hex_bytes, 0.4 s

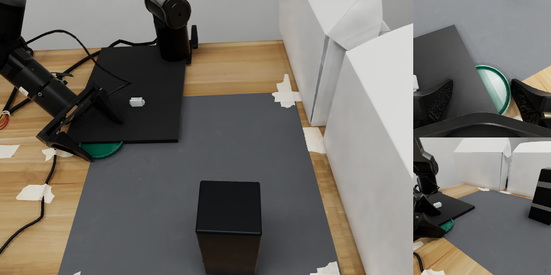R -231 431 370, 62 72 -30, -45 1 -89, 86. Camera 447, -5 77 64, 100 7 0

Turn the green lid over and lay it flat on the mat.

80880B7F77F58077FF2F0
